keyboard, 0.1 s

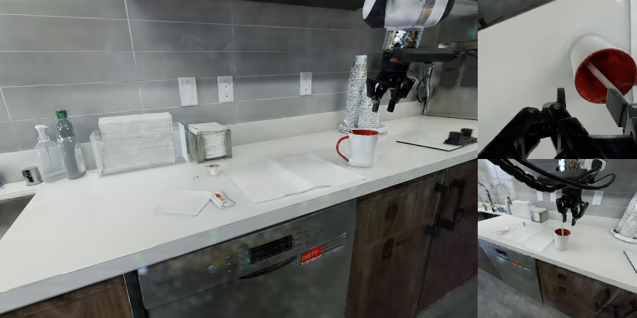R 449 106 785, -6 99 14, -100 -5 -8, 46. Camera 293, -1 30 95, 100 5 0

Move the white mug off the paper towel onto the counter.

esc
